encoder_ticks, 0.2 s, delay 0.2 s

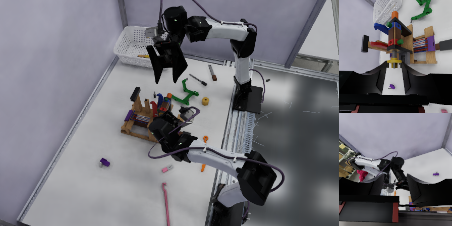R joints 34 105 123 -28 -54 15, 304 71 449, 3 100 -8, 92 -6 -38, 63. L joints -18 75 52 -11 45 74, 327 94 207, 33 -86 -38, -72 2 -69, 39. Camera 126 621 1074, 16 -55 -82, -96 -28 -1
2435,3242,3446,1733,1435,2214,63,1840,2901,2637,1923,2565,2893,39

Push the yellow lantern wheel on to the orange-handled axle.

2435,3242,3446,1733,1435,2214,64,1831,2908,2637,1935,2559,2887,0
